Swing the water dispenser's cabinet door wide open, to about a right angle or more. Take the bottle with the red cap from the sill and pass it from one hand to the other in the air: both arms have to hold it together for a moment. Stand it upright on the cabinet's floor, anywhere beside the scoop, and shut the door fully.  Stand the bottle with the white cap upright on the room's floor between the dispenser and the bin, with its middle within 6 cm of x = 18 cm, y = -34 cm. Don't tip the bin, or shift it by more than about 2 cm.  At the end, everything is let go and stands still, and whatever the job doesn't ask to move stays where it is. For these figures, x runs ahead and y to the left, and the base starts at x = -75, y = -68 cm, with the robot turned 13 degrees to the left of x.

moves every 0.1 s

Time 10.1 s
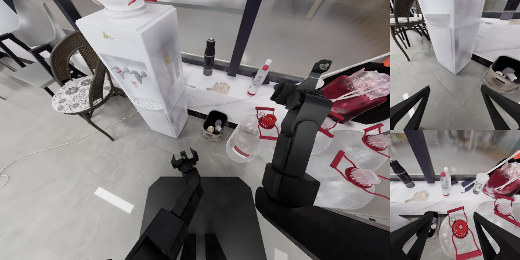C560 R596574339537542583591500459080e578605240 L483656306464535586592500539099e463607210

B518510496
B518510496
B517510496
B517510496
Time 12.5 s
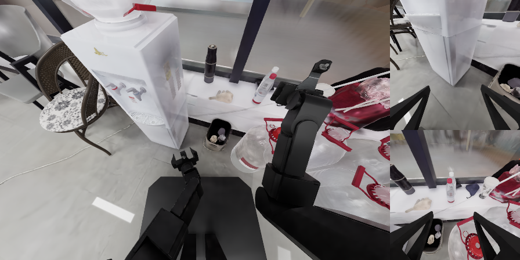C561 R595576336537542583592500460080e577607237 L482658302463535586592500539099e463609206

B517511496
B517510496
B518510496
B518510495
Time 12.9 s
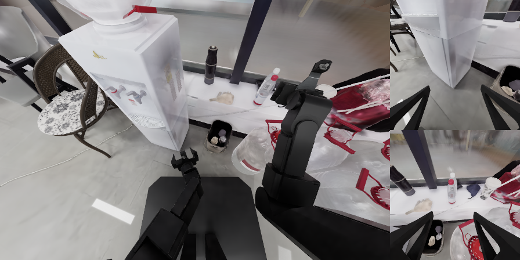C559 R595569335538542582591500458080e576601237 L481652304465535587593500538099e461602208

B518510495
B518510496
B518510496
B517510496
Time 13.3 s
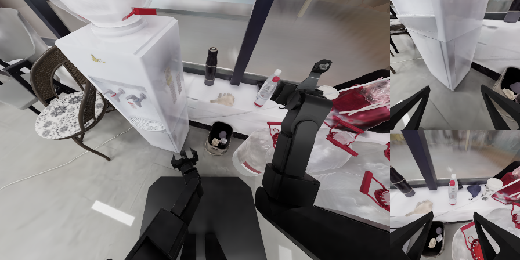C561 R592579333538542583591500459080e573611234 L479662301464535587592500538099e459612205

B513508497
B509506498
B505503499
hold
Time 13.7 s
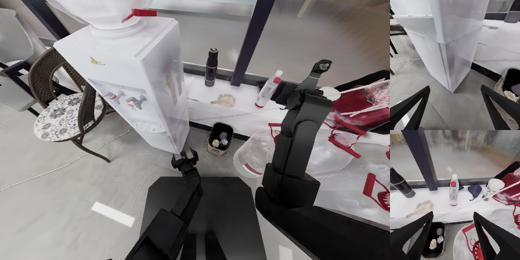C560 R593575337537542583591500459080e575606238 L480657304464535586592500539099e461608208

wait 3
L501500507
L501500513
L503500531500499500500
L505499545501498499500e503504548
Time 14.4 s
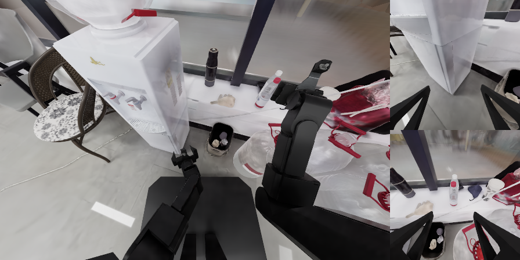C560 R593575337537542583591500459080e575606238 L479658310462536585592500540099e461608214

L506497553501497499500e505503556
L511495554
L509500541
L510504531499499498500
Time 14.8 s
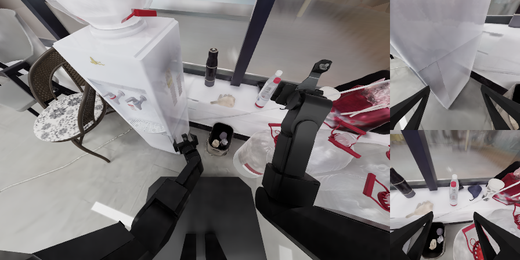C560 R593575337537542583591500459080e575606238 L480656329461533586591500541099e462609232

L505504519
L501502513e497497520
L498500508e492498515
L495497510
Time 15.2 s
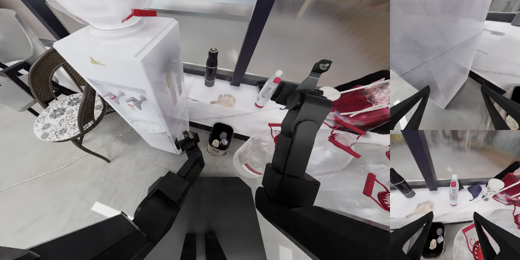C560 R593575337537542583591500459080e575606238 L481658332461536585590498543099e462608238

L486498508
L487498507
L489497503
L486497499e484500502
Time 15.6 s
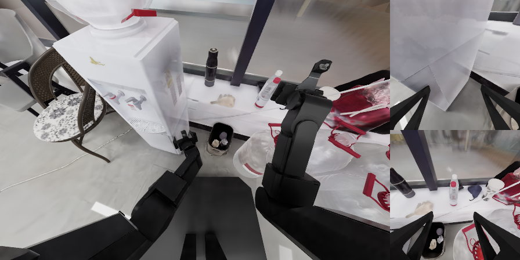C560 R593575337537542583591500459080e575606238 L479658333462536585591499542099e460608239

L483497490e480501494
L482498482
L479498472
L477498468501500502500
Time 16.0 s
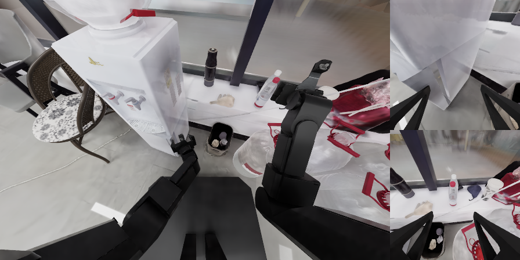C560 R593575337537542583591500459080e575606238 L476658327463536585591497541099e455609234

L474498465
L471498465500501502500
L473498467
L474498470
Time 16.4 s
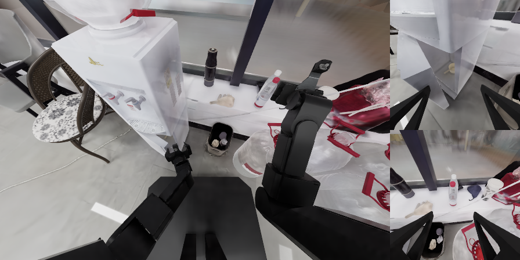C560 R593575337537542583591500459080e575606238 L469658312465536586592498539099e447609219

L487498473501496502500
L499498473501493501500
L503498476500491499500
L505499477499490497500
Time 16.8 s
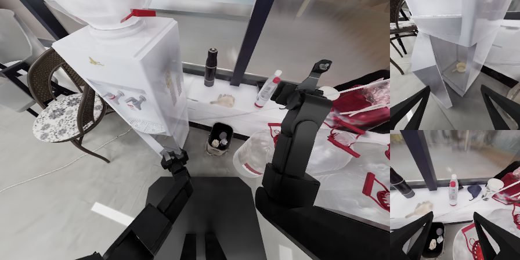C560 R593575337537542583591500459080e575606238 L465657302455534583588502547099e447608212

L495499481500489497500
L484500483500488497500
L476501495499490498500
L475501507499492498500e493501508
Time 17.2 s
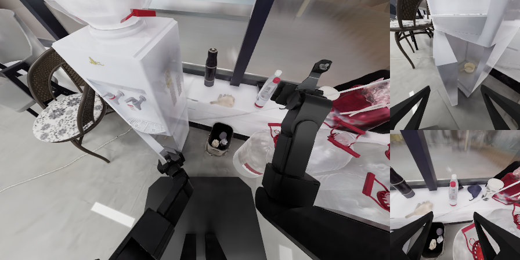C560 R593575337537542583591500459080e575606238 L458658298446534577582501557099e450608208

L472498515501493498500
L467493522503495501500
L463494508502497501500
L467498491
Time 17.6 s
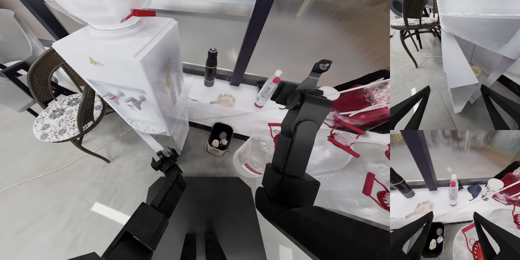C560 R593575337537542583591500459080e575606238 L448658302441535573578499563099e445608211

L468498477500502500500
L468502465
L464502463499505501500
L462500467500507500500
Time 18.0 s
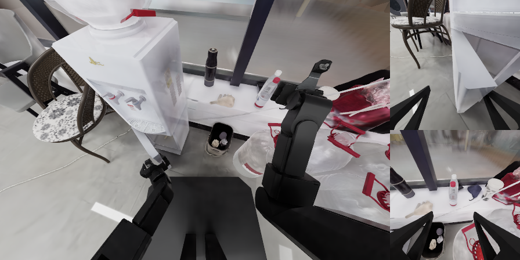C560 R593575337537542583591500459080e575606238 L435658291447536577582498557099e432602199

L453498469500510501500
L448497470499513502500
R502502505499500501500 L443497473499514502500
R504504510 L440497477499514502500
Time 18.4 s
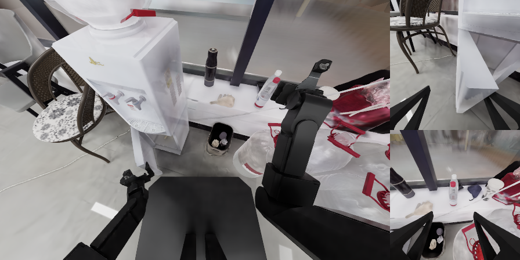C560 R593575337537542583591500459080e575606238 L419658282461535585590497543099e414591190

R509508522498500501500 L440499483499513503500e455464493
R514514528497501501500 L438503484498513503500e460467500
R517516532497501501500 L435506486497512503500
R519517531496501500500 L431506490497512504500
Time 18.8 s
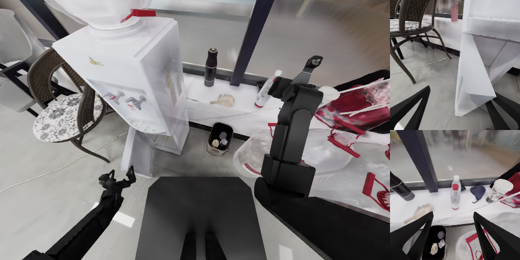C560 R595578347535544583592502460080e576604245 L400656280482533593598495521099e396578191

R520518531495501500500 L431505496497512504500
R519517531496501501500 L433505502497511504500
R519517531496501501500 L443502511499508504500
R519518530496501501500 L452503510499506504500
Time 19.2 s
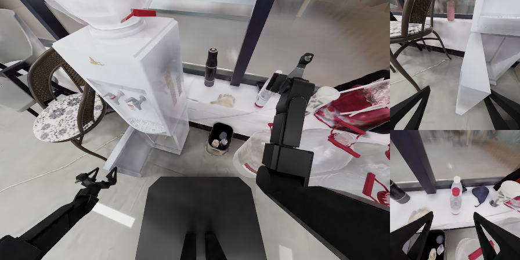C560 R600583361535547581592501460080e578601255 L376657281499533594600497502099e385570202

R520517529496501501500 L468504497498504503500
R519516527496501501500 L474504487498502503500
R517513519496501500500 L483503475
R513510512497501500500 L486503468
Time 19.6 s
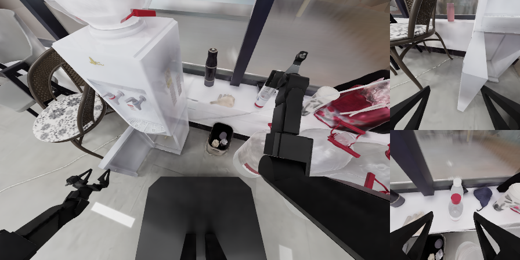C560 R604587370535550580592501460080e580597262 L369657278502532595600498499099e383569206

R510507504 L491502472
R508504501 L492504474497500501500
R507501500 L494502487
R507501500 L496502493
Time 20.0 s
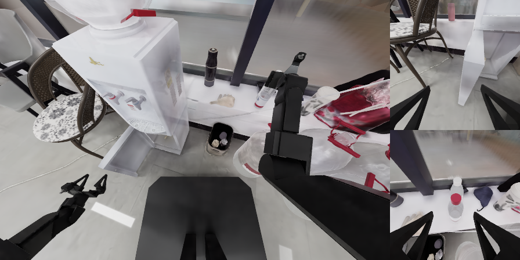C560 R604589371535551579592500460080e581597263 L367657271502533594600498499099e383568204

R507500499 L497501494
R507500499 L497501494
R506500500 L497501494
R503500500 L497501495
